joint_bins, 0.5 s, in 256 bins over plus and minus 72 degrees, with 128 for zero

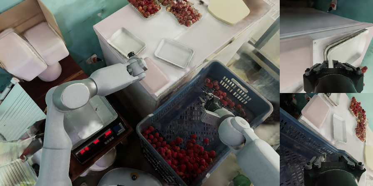R joints -91 -34 49 118 54 -22 -13, 547 -254 385, 69 23 -68, 72 -20 66, 30. L joints 142 81 -68 -65 62 -31 28, 784 120 239, 69 17 -70, 43 69 59, 13. Camera 156 -39 1283, 36 7 -93, 20 -98 0

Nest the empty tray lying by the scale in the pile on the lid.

128 128 128 128 128 128 128 76 124 127 127 122 126 127 131 32
